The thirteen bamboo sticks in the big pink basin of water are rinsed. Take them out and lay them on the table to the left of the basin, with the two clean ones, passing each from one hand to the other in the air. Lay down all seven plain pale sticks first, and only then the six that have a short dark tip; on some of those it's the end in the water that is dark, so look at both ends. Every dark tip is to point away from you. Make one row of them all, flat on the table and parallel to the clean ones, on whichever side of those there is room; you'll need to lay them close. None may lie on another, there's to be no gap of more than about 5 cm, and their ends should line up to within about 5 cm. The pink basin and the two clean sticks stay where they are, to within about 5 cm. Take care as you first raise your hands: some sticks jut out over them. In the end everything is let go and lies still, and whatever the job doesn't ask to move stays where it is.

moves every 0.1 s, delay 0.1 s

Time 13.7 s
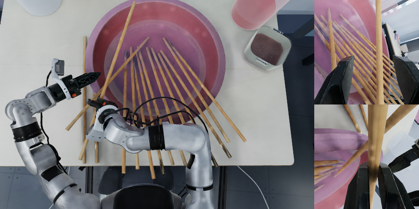C578 R464667287461570559419443515009e526635256 L462661306578526556547415474047e429655242

R498496501 L501493500
R498496501 L502493500
R498496501 L501494500
R498496500 L501494500
R498496500 L501494500
R498497500 L501494500
R498497500 L501494500
R498497500 L501494500
R498497500 L501494500
R498497500 L501494500
R498497500 L501494500
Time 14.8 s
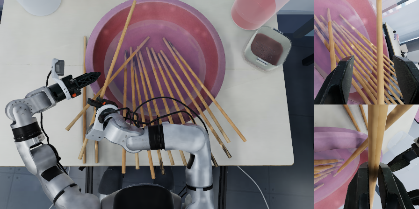C578 R464667287461570560420443515009e526635256 L462661306579526556546415474047e429655242

R499497500 L501494500
R500498501 L501494500
L501495500
L501497500
L500498500
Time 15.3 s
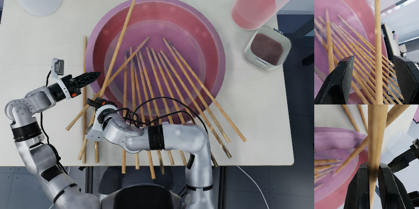C578 R463666287461570560420442515009e526635256 L463660306579525556545415473047e429655242

hold
L507498502
L513498503501501501500
L521497507
L523498511503501501500
L523500513
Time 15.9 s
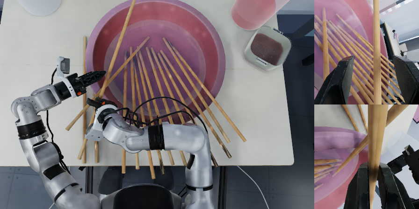C578 R463666287461570560420442515009e526635256 L467660307580525555545415472047e431656243

L520503513e516506512
L514504510e514505510
L508502507
L500500504501498502460
L501500502500500501460
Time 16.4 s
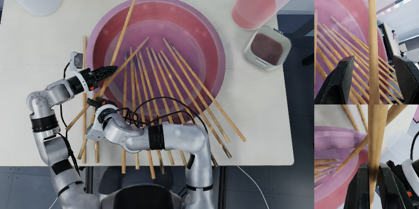C578 R463666287461570560420442515009e526635256 L475661311580524555545416471040e436658247

L501498501501500501468
L501499501500500500488
L500500501500500501492
L500500501500500501492
L500501500500500501492
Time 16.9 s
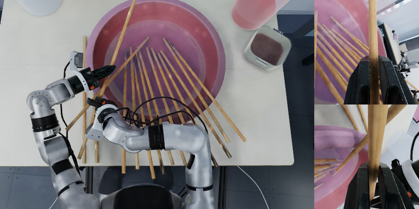C578 R463666287461569560420442515009e526635256 L475661312580524555546416471010e437658248

R499501499500500500529 L500501500
R499501499500500500529
R500501499500500500522
hold
hold
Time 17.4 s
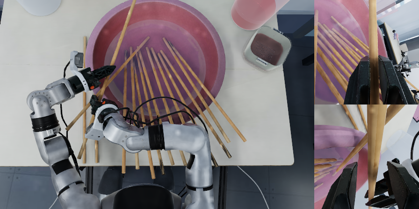C578 R463666287461569561420442515036e526635256 L475661312580525555546416471010e437658248

hold
hold
R503495495
R506489490
R513478480 L497493504500498503492
R518471473498499500500 L495486508500495507492
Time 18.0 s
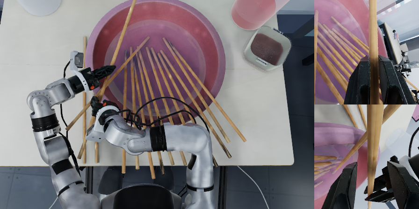C578 R464664286461569561420442514036e527634256 L475661312579525556546416471010e437658248

R517484490490503504500 L486474513501491515492
R513500510482506507500 L480466515502488521492
R506522531475511510500 L462468513503485528492
R503532543474515512500 L449479510503483532492
R500536541477515512500 L431498501503483534492
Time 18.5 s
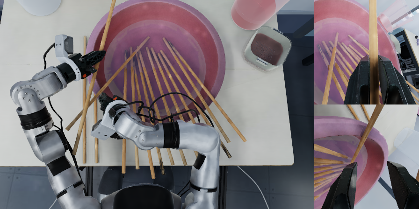C578 R471660286460575553425440529036e533633256 L468646317564537567567431473010e439643250

R501534535481514511500 L424511495502485535492
R501525524487511509500 L429537491498490533492
R501518516491508507500 L441557490495494529492
R500509508495504504500 L461574493493497521492
R498505502497501502500 L477574496495498515492
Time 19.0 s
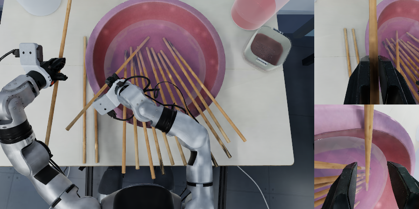C578 R472673301459581541443442558036e529642258 L435658313524562575596474491010e430641242

R497503498 L494572501497497509492
R497502497 L500570503500494506492
R497502496 L505564503501491504492
R497502496 L504557502502489504492
R497502496 L503540502503490503492
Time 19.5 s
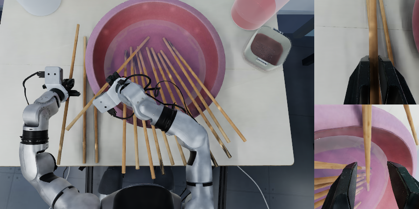C578 R472673302459581541444442559036e528643258 L432692311512571569599486498010e427659237

R497502497 L500528501503492503492
R497502497 L497511502503495502492
R498502498 L496502502502497502492
R498502498 L495498502
R498502498 L496498501
